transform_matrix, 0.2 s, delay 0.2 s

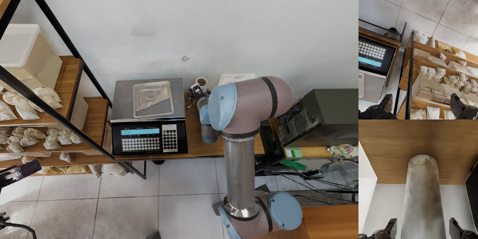R 653 -325 127, 76 -28 -59, 35 94 -1, 79. L 381 365 536, 48 1 -88, 1 100 2, 87. Camera 144 19 1018, 40 -17 -90, -39 -92 0
right matrix: -0.554 0.347 0.757 0.653 0.199 0.938 -0.284 -0.325 -0.808 -0.007 -0.589 0.127; gripper: 0.079
left matrix: -0.876 0.006 0.483 0.381 0.013 1.000 0.011 0.365 -0.483 0.016 -0.876 0.536; gripper: 0.087

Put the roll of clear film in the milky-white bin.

right matrix: -0.553 0.346 0.758 0.655 0.197 0.938 -0.284 -0.326 -0.809 -0.008 -0.588 0.126; gripper: 0.075
